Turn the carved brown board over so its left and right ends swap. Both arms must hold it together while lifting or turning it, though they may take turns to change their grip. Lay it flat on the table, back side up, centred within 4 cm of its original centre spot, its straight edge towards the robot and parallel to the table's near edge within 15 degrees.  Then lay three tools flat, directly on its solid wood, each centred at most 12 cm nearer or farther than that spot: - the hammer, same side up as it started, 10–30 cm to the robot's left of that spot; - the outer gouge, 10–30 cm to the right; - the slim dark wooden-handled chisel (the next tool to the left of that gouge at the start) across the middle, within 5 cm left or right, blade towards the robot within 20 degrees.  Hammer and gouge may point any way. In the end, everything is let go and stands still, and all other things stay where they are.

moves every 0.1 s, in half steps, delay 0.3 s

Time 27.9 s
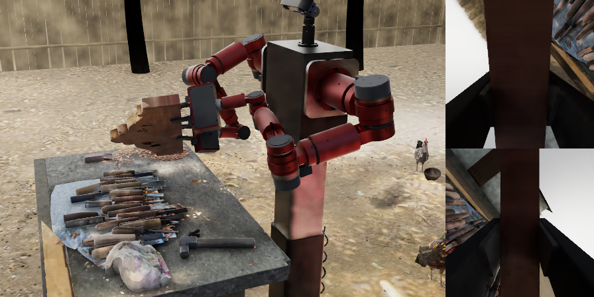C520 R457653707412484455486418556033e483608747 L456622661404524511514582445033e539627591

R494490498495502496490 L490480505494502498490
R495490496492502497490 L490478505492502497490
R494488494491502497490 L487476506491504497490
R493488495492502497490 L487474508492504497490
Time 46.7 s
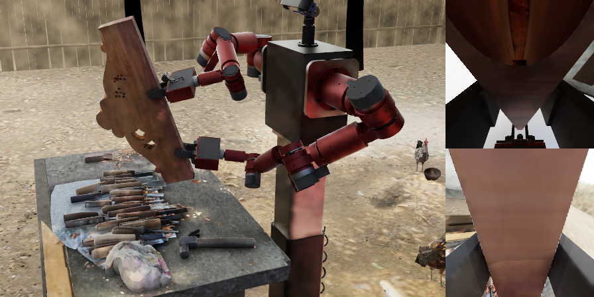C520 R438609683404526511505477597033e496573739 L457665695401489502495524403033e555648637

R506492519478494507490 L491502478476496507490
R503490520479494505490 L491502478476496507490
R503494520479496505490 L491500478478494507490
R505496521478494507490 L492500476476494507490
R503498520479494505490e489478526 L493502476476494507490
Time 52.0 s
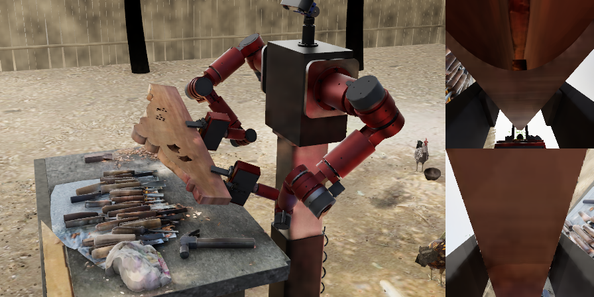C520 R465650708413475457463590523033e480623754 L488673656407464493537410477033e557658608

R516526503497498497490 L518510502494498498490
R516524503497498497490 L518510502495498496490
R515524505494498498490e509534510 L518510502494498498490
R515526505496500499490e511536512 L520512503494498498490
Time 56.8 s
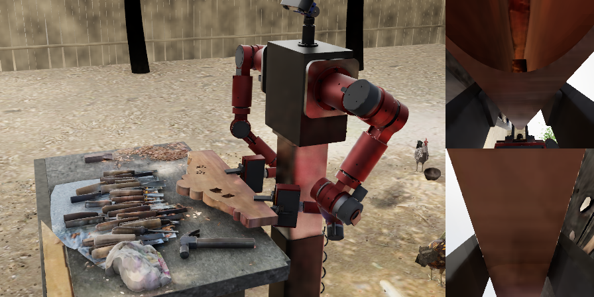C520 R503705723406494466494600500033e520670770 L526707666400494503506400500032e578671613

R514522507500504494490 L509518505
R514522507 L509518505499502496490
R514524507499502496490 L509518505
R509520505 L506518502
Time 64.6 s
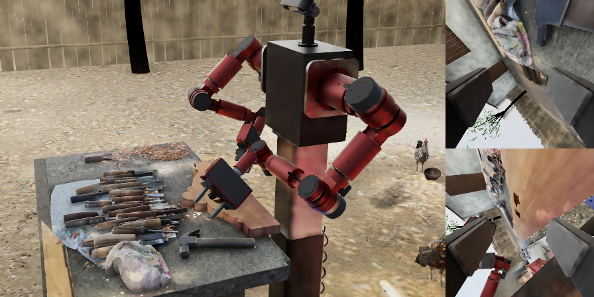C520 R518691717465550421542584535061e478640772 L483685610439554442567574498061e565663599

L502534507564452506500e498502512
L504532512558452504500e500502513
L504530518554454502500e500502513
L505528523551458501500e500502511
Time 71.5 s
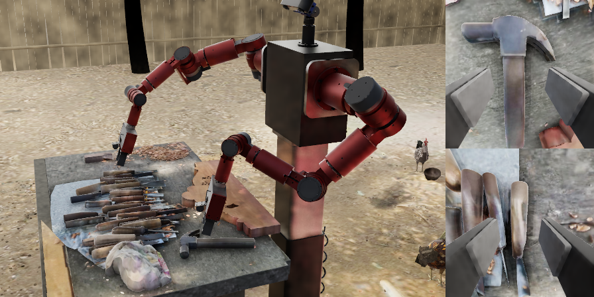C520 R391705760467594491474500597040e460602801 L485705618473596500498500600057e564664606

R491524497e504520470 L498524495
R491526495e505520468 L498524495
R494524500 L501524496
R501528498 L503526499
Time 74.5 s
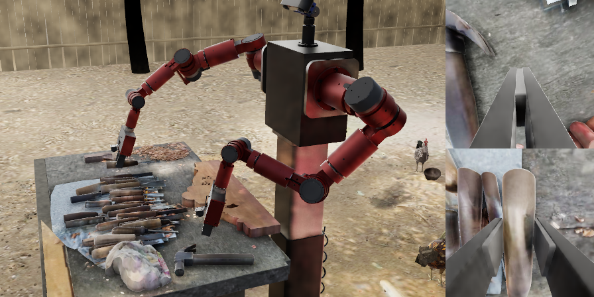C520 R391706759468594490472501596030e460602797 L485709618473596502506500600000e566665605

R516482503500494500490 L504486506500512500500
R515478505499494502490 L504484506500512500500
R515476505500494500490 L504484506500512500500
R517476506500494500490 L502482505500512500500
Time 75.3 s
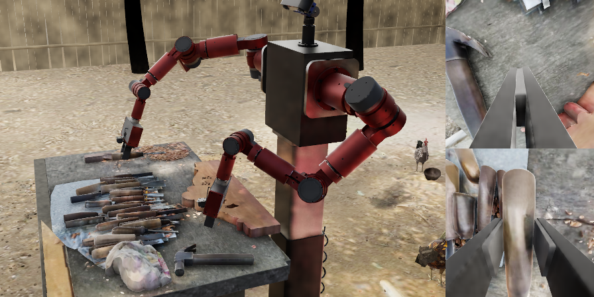C520 R396698760468594488465500594030e461591803 L487702620474596505520500598000e564664603

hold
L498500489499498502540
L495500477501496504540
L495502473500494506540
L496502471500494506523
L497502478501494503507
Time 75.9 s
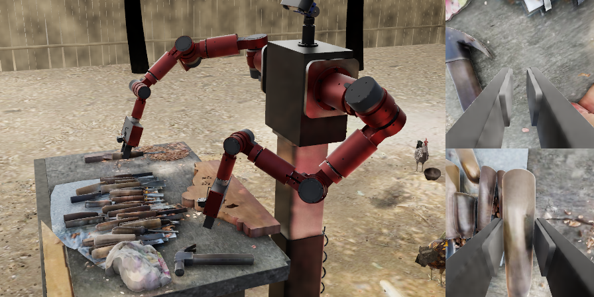C520 R397698760468594488465500594030e461590804 L486702618473596505519500598024e565664602

L497502478501494503500
L494502475501494504500
L495502473500494506500
L497502473500494506500
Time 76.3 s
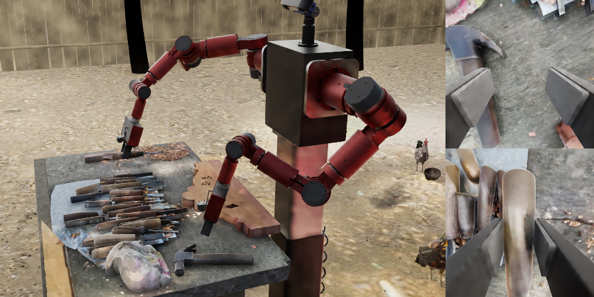C520 R397698761468594488465500594030e461590804 L485702613469595504514500599058e567665600

L497504478
L497502478501496503500
L495500477501494504500
L497502478501494504500
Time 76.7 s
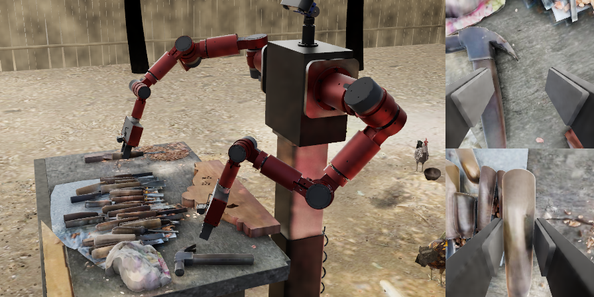C520 R397698761468594488465500594030e461590804 L484703608465594503510501599058e569666598

L498502480
L498502482499496502500
L495500483501496504500
L498500489
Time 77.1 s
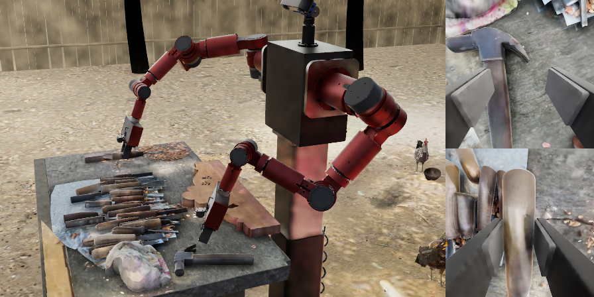C520 R397698761468594488465500594030e461590804 L483703603462593502507500600058e571667596

L500502489499498502500
L498502489
L500502489499498502500
L500500489
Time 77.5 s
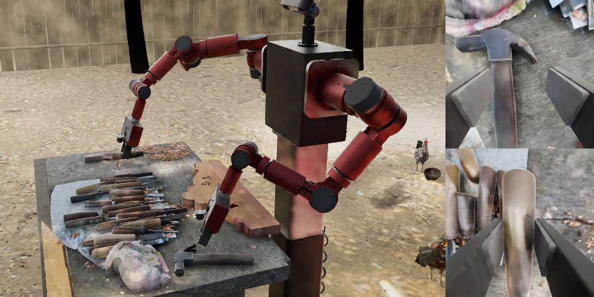C520 R397698761468594488465500594030e461590804 L483703600460592502504500600058e572667594

L499500491502498501500
L496500492501496503500
L498500493
L500502494
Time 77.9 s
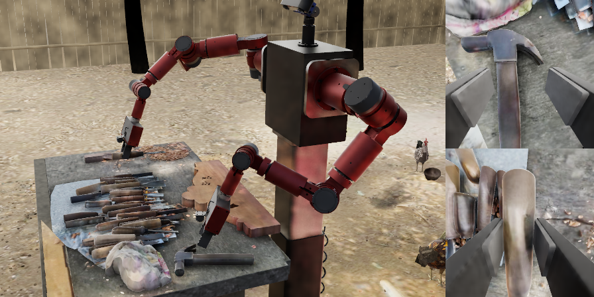C520 R397698761468594488465500594030e461590804 L483703598459591501503500600058e573667594

L500500494
L500500494
L498500495499498502500
L498500495
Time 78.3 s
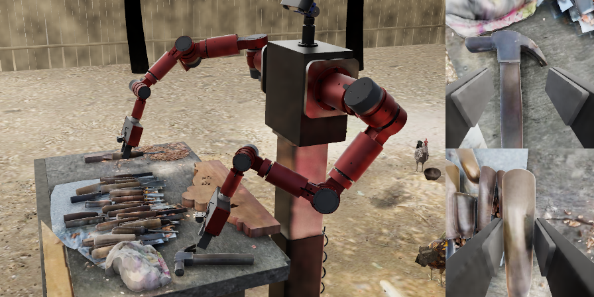C520 R397698761468594488465500594030e461590804 L482704596458591500501500600058e573667593

L499500496
L499500496
L499500496501498503500
L499500496
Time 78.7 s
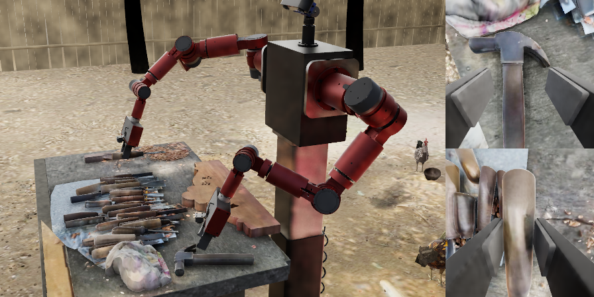C520 R397698761468594488465500594030e461590804 L482704595457590500500500600058e574668593

L499502496
L499500496
L499500496
L499500496
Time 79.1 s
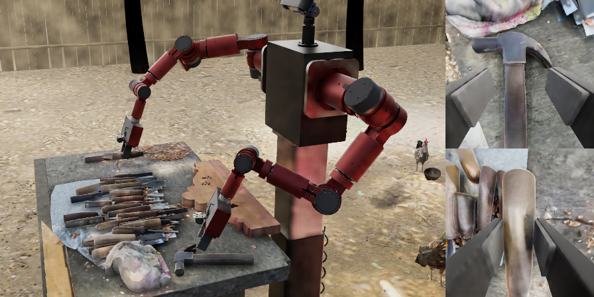C520 R397698761468594488465500594030e461590804 L482704594456590500499500600058e574668592

hold
hold
hold
hold
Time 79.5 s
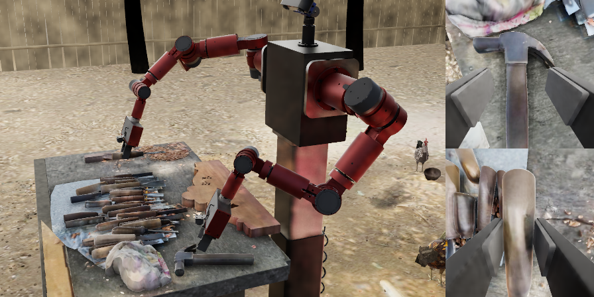C520 R397698761468594488465500594030e461590804 L482704593456590500499500600058e574668592

L498512499
L496524499
L499528497
L499528496
L501522496
L503522499
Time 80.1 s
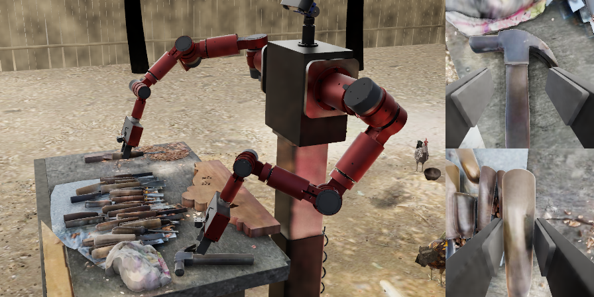C520 R397698761468594488465500594030e461590804 L481707593456590500499500600058e575668592

L500528500
L500530500
L502528501
L502516501
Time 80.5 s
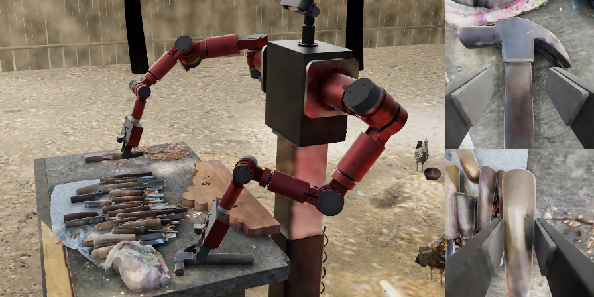C520 R397698761468594488465500594030e461590804 L481712592456590500499500600058e576669592

L502508501
L502508501
L502506501500502500460
L500502500500502500460
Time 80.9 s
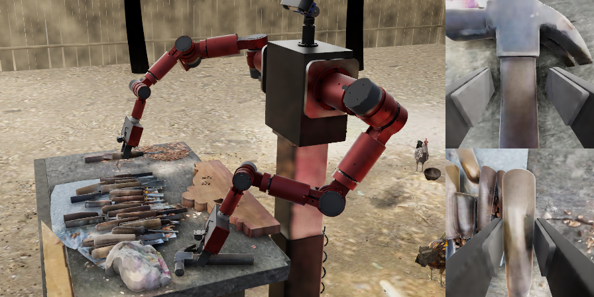C520 R397698761468594488465500594030e461590804 L481716592456590500499500600058e577669593

L500502500500500500460
L500502500500500500464
L500500500500500500464
L502500501500500500464
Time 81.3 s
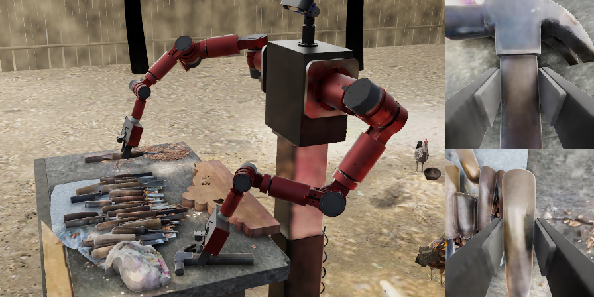C520 R397698761468594488465500594030e461590804 L481717592456590500500500600036e578669593

L504490501
L504478501
L501472503
L501470503
L501478503
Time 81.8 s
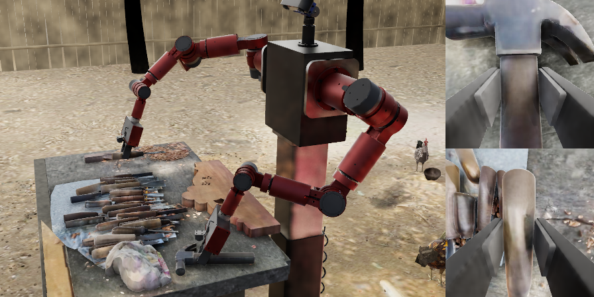C520 R397698761468594488465500594030e461590804 L482716593457590500500500600036e578669593

L503480503
L508476507
L510474508
L510474508
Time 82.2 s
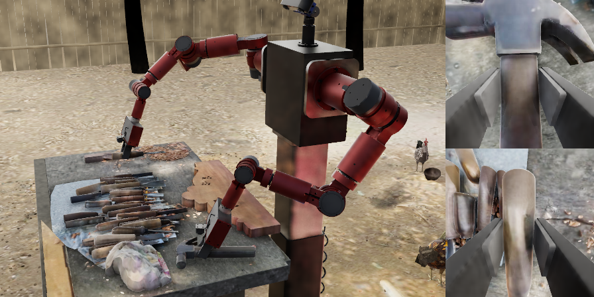C520 R397698761468594488465500594030e461590804 L483711593457590500500500600036e577669592

L504482506
L506484506
L512478508
L513478511
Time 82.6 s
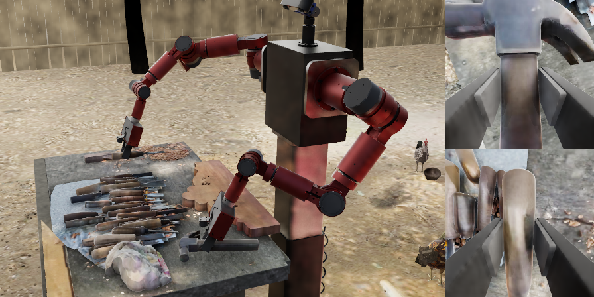C520 R397698761468594488465500594030e461590804 L485706595457590500500500600036e577669593

L513478511
L510484508
L503494503
hold
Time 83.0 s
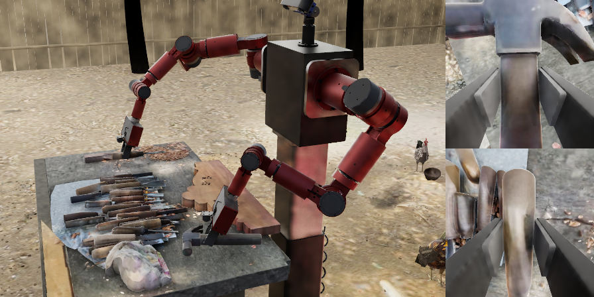C520 R397698761468594488465500594030e461590804 L487702596456590500500500600036e578670593

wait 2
L498498518500508500490e497498501
L497496569499528502490e494498504
L504492631497552503490e492496510
L524494678497570501490e488496515
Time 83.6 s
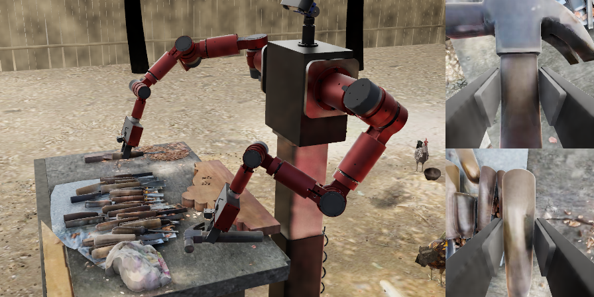C520 R397698761468594488465500594030e461590804 L488701598456590501502500600036e578670594

L550498705499582502490e487496519
L579504708499586502490e488496521
L604510692499584497490e488496521
L611510658499574497490e488496521
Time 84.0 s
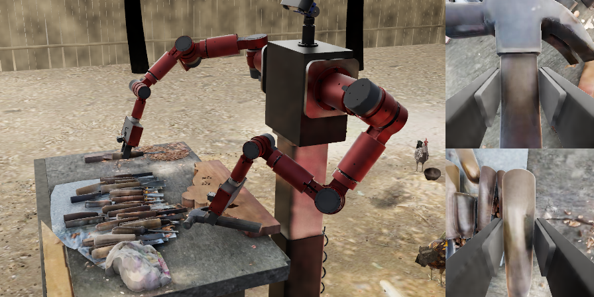C520 R397698761468594488465500594030e461590804 L492700630460590519545501590036e576669596

L597508615501558498490e492498516
L564506565501534498490e497498509
L522502523500512500490e499500504
L502500505
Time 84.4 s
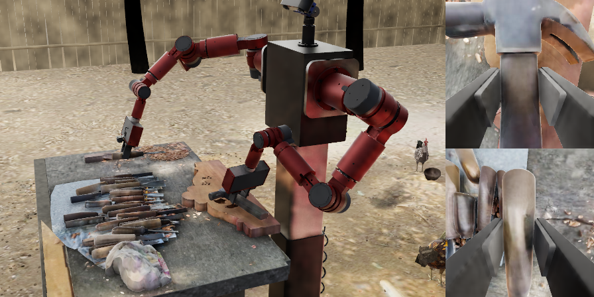C520 R397698761468594488465500594030e461590804 L514702668478590538587501549036e574668600

hold
hold
hold
R504500495502498501490e499498496
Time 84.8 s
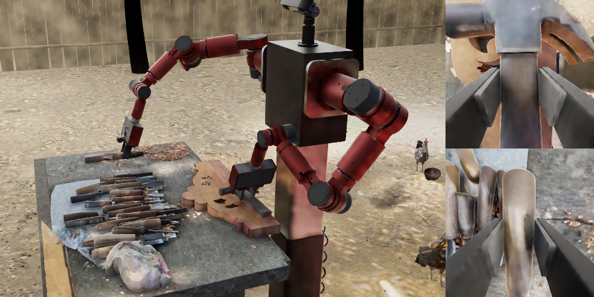C520 R397698761468594488465500594030e461590804 L519702674483590540592500540036e573668601

R517502483504490501490e501494492
R537504467506478502490e502488488
R554504455509468503490e503482484
R570504446509460505490e505476480
R588502438507452505490e505472479
R605500438509446505490e508470477
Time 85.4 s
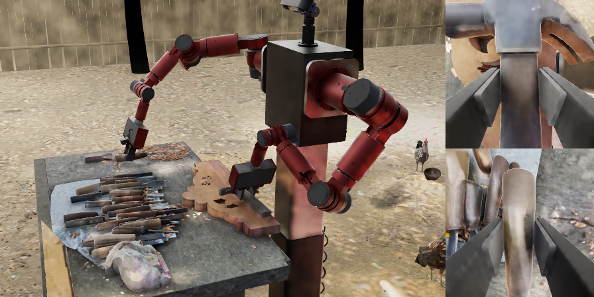C520 R402698756468594488454496589030e462588802 L519702674483590540592500540036e573668601

R619500438506442506490e509468474
R634498446503438503490e512464472
R644496458503438499490e514464473
R651492469501438496490e516464474
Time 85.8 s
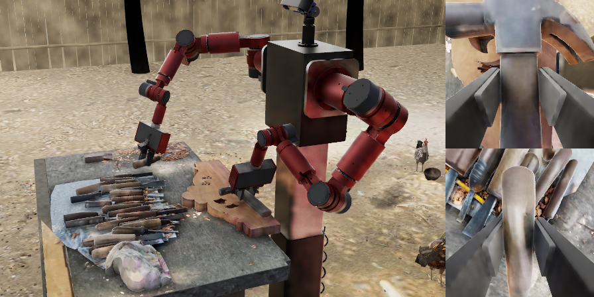C520 R423699743470593481424489565029e463582797 L519702674483590540592500539036e573668601

R655490483500440494490e515466476
R653490499499444491490e516468478
R643488510497450490490e516470480
R625486519500458489490e514474484
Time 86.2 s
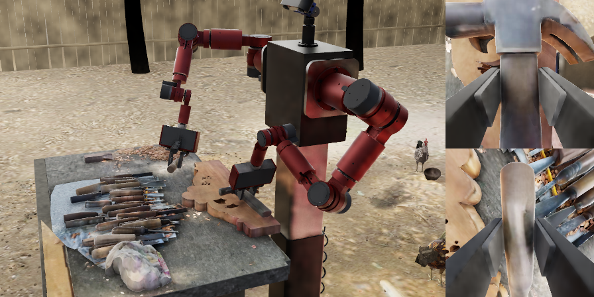C520 R456698734483594470403489522029e466575791 L519702674483590540592500539036e573668601

R605486522500466489490e514480486
R576488520501476492490e510484491
R542492513501486496490e507490492
R515496505e501496496
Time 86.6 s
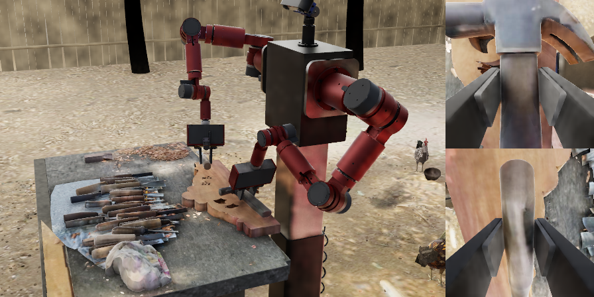C520 R485696737502594466401497486029e469569788 L519702674483590540592500539036e573668601

R502500501
hold
hold
hold
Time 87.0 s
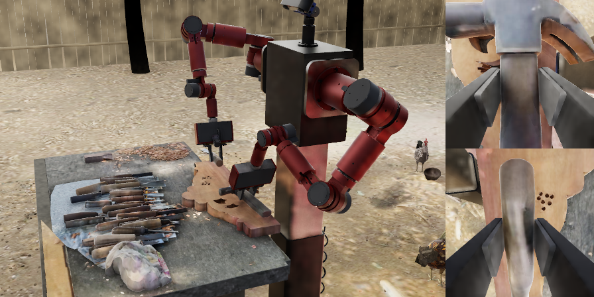C520 R493694739508594467403500477029e470568787 L519702674483590540592500539036e573668601

R500512500 L500506500
R500524500 L500510500
R505528498 L503512499
R504528499 L501512498
R503522499 L501510498
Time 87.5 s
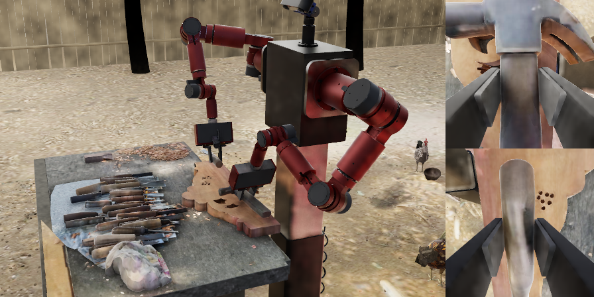C520 R493696739507594467403499477030e468570788 L519703674483590540592500539036e573668601

R503522499 L500510500
R502526501 L500512500
R502528501 L502512501
R502528501 L502512501
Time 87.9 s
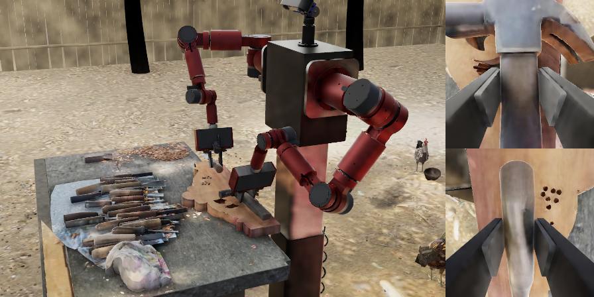C520 R493702739507594467403500477030e464579791 L519705674483590540592500539036e574668601

R502522501 L501510498
R503514499 L501508498
R502510501 L500510500
R500504500500500500521 L500506500500500500520
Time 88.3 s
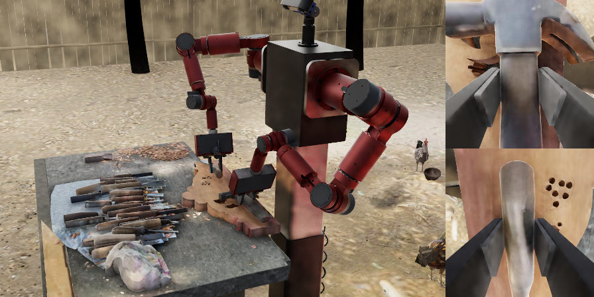C520 R493707739507594467403500477030e463586792 L519707674483590540592500539036e575669601

R500502500500502500521 L501502498500500500520
R500500500500500500514 L500500500500500500514
L502500501
hold
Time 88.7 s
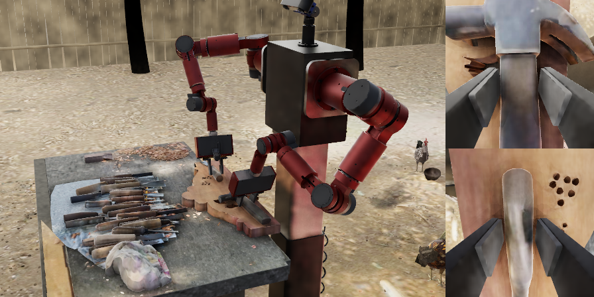C520 R493709739507594467403500477043e462588792 L519709674482590540592500539049e576669601

hold
R498488499 L501490496
R496476499500502500500 L501478496
R494474500502502501500 L501474496
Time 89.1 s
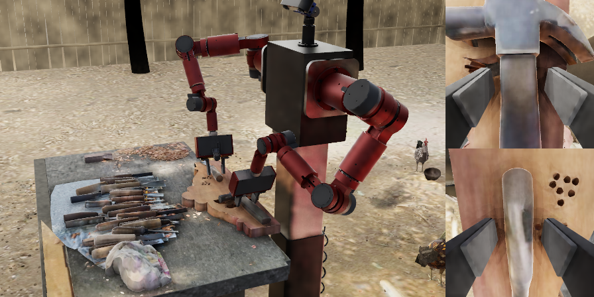C520 R493709739508594467403500477050e462587792 L519708674482590540592500539056e576669601

R494474500 L501472496
R492474497502502501500 L499474497
R490474499506504502500 L500474494
R485474499508506503500 L503474491
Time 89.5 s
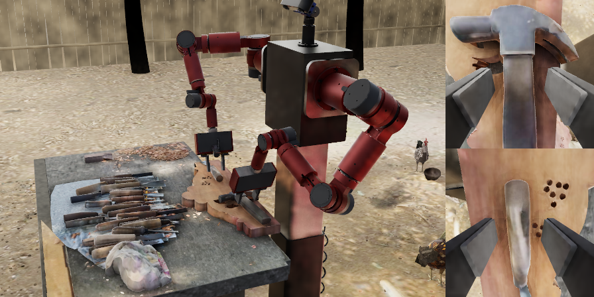C520 R493704739508594467402501479050e464582790 L520704673483590540592500539056e575668600

R482474498508506503500 L503476491
R484474498508506503500 L504476489
R489478496506508500500 L503478491
R487478495508508501500 L502478488
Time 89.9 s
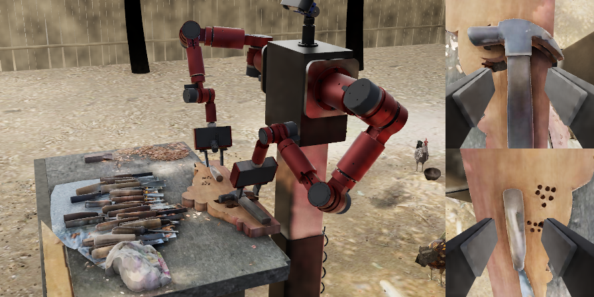C520 R491699739506596471402501482050e468572785 L520699671483590540592500539056e573668600

R485478495511512500500 L503478486
R483478494513512500500 L505478485
R487482493508508501500 L504482489
R493492495 L499492496
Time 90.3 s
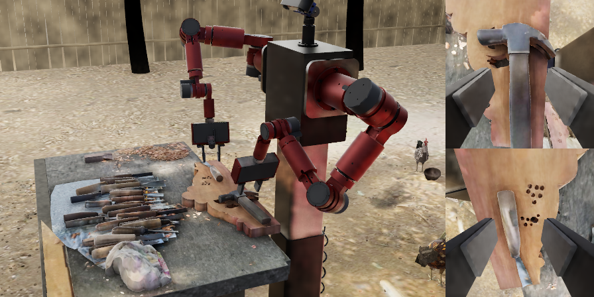C520 R488694739504598478401501488050e468570790 L521694669483590540592500539056e572667599

Le506504508
Le506504508
hold
hold
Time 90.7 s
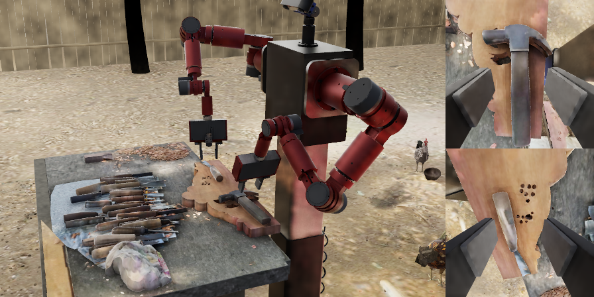C520 R486691738503599483400501493050e468569790 L522691667482590540592500539056e571667598

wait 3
R491500495499504502500e501500496
R468504482499510504500e496508499
R439508470496520505500e490520503
R412510462494530504500e487528508
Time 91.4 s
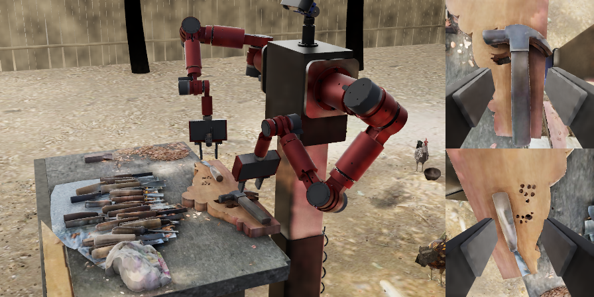C520 R486691738502599483400501494050e468570790 L522691667482590540592500539056e572667599

R386512462492538506500e483536511
R367514468492546506500e482544515
R354516482492552506500e481550517
R348518499490556503500e483552517
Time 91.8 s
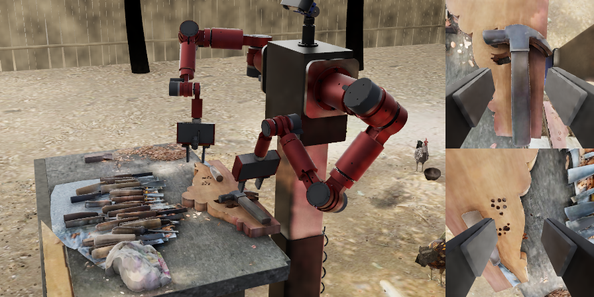C520 R469693731495598480401497512050e466574791 L522691667482590540592500539056e572667599

R348520520491560501500e485554518
R351524543493560502500e487554519
R366526561494558500500e491552518
R384526576496556499500e493548519
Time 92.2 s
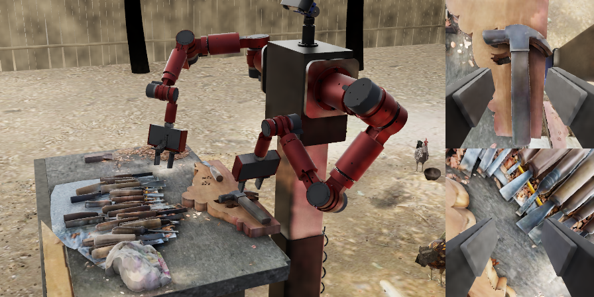C520 R436696728482596478414496551050e462584794 L522691667482590540592500539056e572667599

R404526580497550497500e494544517
R427524574497540497500e497536514
R449520560498530499500e499526510
R472512537500518500500e500516506
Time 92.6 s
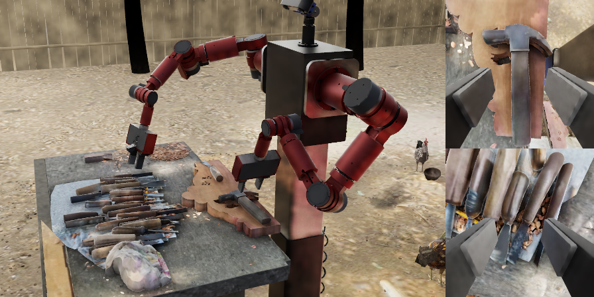C520 R408700742474595484444499583050e460595798 L522691667482590540592500539056e572667599

R493506514500506500500e499506502
R500502500
hold
hold
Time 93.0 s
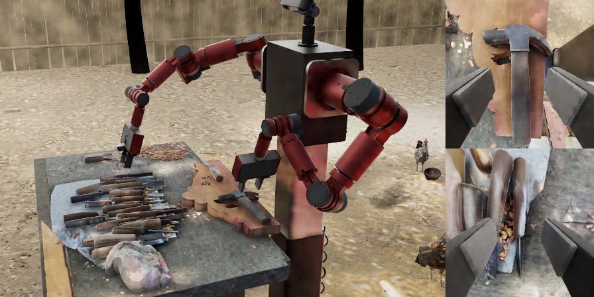C520 R399704752472595488460500592050e460600800 L522691667482590540592500539056e572667599

hold
R500512500500502500481
R500524500500502500481
R503528499501500498494
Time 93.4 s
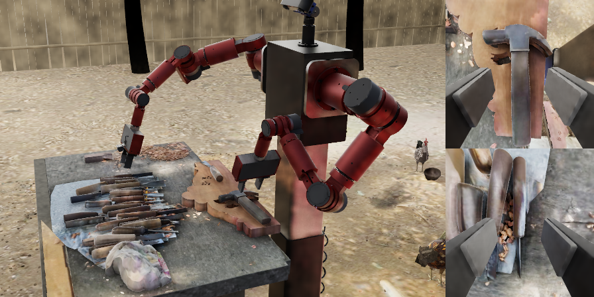C520 R399704753472595488461500592050e460600800 L522691667482590540592500539056e572667599

R503528499
R503524499
R503524499e502508484
R501526498e502510482
